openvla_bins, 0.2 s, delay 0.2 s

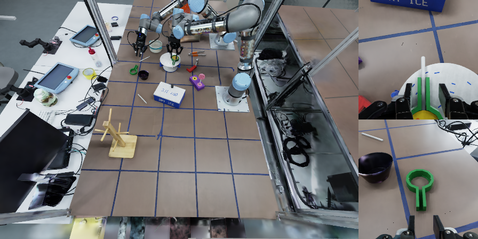R -363 -571 1352, -24 95 18, -96 -25 8, 27. L -45 -510 1249, -13 79 60, -98 -19 4, 38. Camera 1014, 5 -47 -88

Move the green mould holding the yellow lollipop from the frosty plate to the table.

128 128 128 128 128 128 76 127 133 133 128 128 128 111
